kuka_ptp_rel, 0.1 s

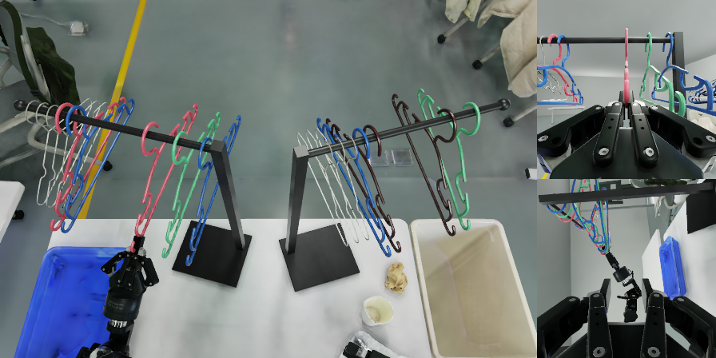R joints -29 -55 72 107 121 -33 -40, 233 -183 344, 50 87 -5, -9 0 -100, 39. L joints -1 21 -71 -89 -38 -40 2, 437 273 424, 86 -24 46, -26 -97 -1, 6. Camera 159 -25 1223, 48 2 -88, 2 -100 -1

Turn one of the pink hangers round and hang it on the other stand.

R: GRIP(39.7)
L: PTP_REL {A1 -0.04, A2 -0.03, A3 0.00, A4 0.24, A5 -0.07, A6 -0.12, A7 0.16}
L: GRIP(0.0)
